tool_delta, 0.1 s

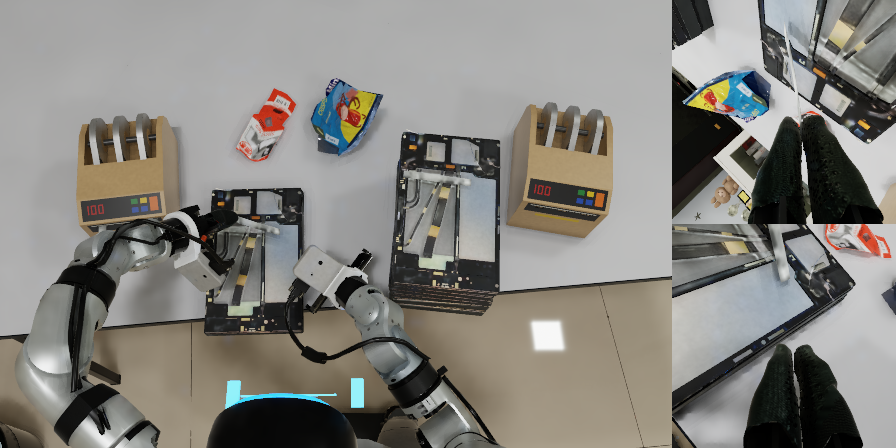R -27 883 327, -52 53 67, 59 -35 73, 0. L -158 833 372, 54 64 54, -75 67 -4, 1. Camera 944, 1 92 40, 100 -1 0

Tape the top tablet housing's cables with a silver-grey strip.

R500500500 L503531511501499500499
